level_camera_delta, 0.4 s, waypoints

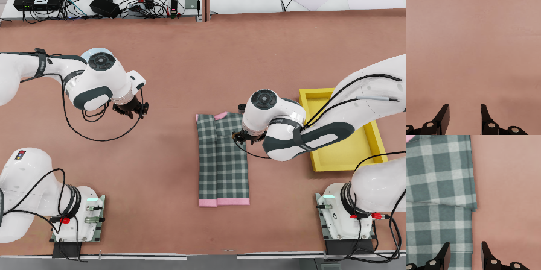R 163 955 334, 0 100 0, 100 0 3, 40. L -289 895 430, 1 100 1, 100 -1 0, 40. Camera 1028, -2 93 36, 100 2 0

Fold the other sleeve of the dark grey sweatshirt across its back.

R500548500500500500499 L499500500500500500501
